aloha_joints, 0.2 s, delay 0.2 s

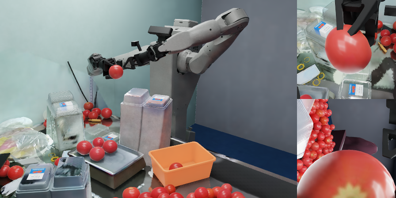R joints -55 -58 44 119 -7 23 35, 509 -37 483, 17 97 -15, 13 13 98, 70. L joints -17 137 25 -118 111 2 38, 493 56 535, 17 -87 -46, -98 -17 -3, 89. Torso joints -306. Base. Head 0 54. Camera 1649 1140 913, -73 -60 -34, -63 77 0
[-0.299, 2.390, 0.433, -2.054, 1.941, 0.029, 0.667, 0.98, -0.955, -1.013, 0.768, 2.079, -0.120, 0.393, 0.605, 0.78, -0.306, 0.000, 0.000, 0.000, 0.000, 0.946]

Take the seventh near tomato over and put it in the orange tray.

[-0.386, 2.472, 0.503, -2.054, 1.985, -0.021, 0.578, 1.00, -0.955, -1.012, 0.768, 2.079, -0.120, 0.393, 0.604, 0.66, -0.306, 0.000, 0.000, 0.001, 0.000, 0.946]
